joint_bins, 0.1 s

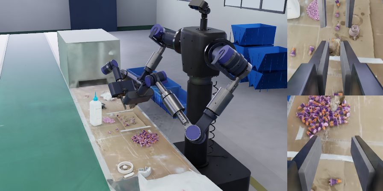R joints 126 -86 -91 -90 53 107 -56, 413 -43 149, -7 70 -71, 100 9 0, 30. L joints 51 78 -50 -108 -51 80 10, 408 22 177, 7 -71 -71, -99 -10 0, 11. Camera 944 1675 877, -32 -88 -34, -94 35 0

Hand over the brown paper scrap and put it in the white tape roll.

125 133 133 125 132 132 126 84 127 121 124 128 122 133 132 19
